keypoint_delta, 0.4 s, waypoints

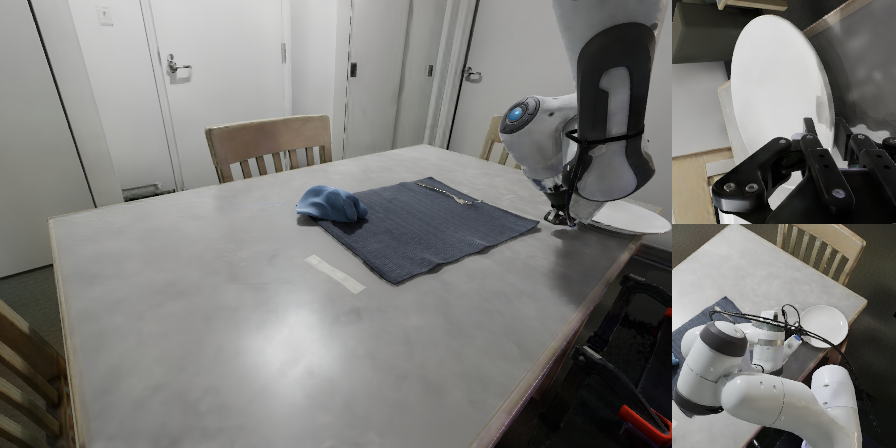R 557 285 633, 75 61 25, -58 79 -19, 22. Camera 312, 2 47 88, 100 -5 0

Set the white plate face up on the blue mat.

R499501500494508498507491502
